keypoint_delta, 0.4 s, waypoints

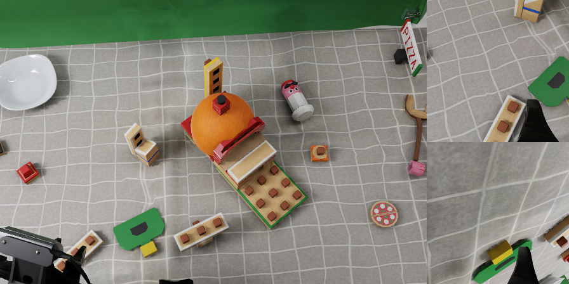R -107 857 86, -56 74 36, -83 -51 -25, 51. L -218 754 134, 19 71 68, 96 1 -28, 34. Camera 929, 0 92 38, 100 0 0

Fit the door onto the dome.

R478508519553479555535527527 L500501500496503499504503496
